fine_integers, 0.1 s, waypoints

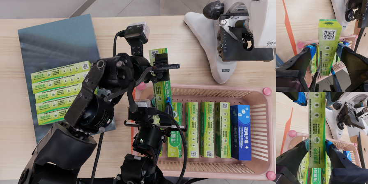R 339 -86 190, 80 -35 -49, -7 -87 49, 27. L 422 -74 218, 27 -48 -84, -7 -87 48, 43. Camera 292 -18 714, 13 -1 -99, -3 -100 0
33934,-8577,19000,23444,2265,12116,2696,42178,-7428,21804,26068,39,3767,4346

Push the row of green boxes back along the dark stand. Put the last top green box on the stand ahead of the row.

33903,-8631,18974,23452,2263,12138,0,42228,-7536,21846,25988,-50,3946,0
